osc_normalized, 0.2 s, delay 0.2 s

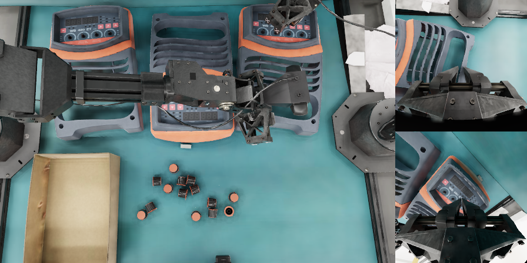R 259 -239 95, 7 5 -100, 65 -76 1, 0. L 33 -185 75, 3 -58 -82, -100 -6 0, 10. Camera -128 -12 675, 20 -2 -98, -2 -100 1

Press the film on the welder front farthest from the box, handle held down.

[0.000, 0.000, 0.000, 0.000, 0.000, 0.000, 1.00, 0.000, 0.000, 0.000, 0.000, 0.000, 0.000, 0.66]
